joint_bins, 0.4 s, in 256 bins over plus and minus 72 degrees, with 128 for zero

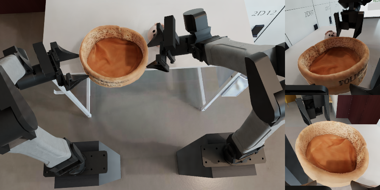R joints 18 103 52 7 -57 -43, 335 -8 65, 11 91 -39, 99 -9 6, 74. L joints 25 99 50 -45 75 102, 305 224 75, 39 -88 -26, -92 -37 -13, 74. Camera -35 38 789, 31 -1 -95, -6 -100 0

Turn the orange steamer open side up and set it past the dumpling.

136 130 133 117 145 124 254 128 136 122 137 128 130 255
